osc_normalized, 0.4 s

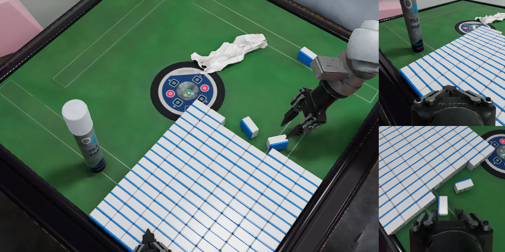R 360 -462 62, 23 36 -90, 84 -54 0, 34. L 412 -69 41, 65 -45 -61, -57 -82 0, 0. Camera 137 76 987, 36 -36 -86, -70 -72 0

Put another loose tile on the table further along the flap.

[-0.009, 0.018, -0.007, -0.006, -0.005, 0.017, 0.30, 0.000, 0.000, 0.000, 0.000, 0.000, 0.000, 1.00]
